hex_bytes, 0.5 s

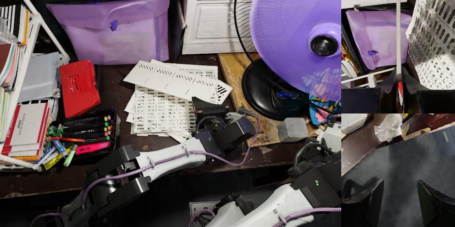R 403 627 92, 63 68 38, 76 -42 -50, 54. L 83 679 319, -10 30 95, 7 95 -30, 5. Camera 821, 0 93 37, 100 0 0

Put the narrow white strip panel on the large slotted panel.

8008008008008008005F67FC8058008068017F7FFE
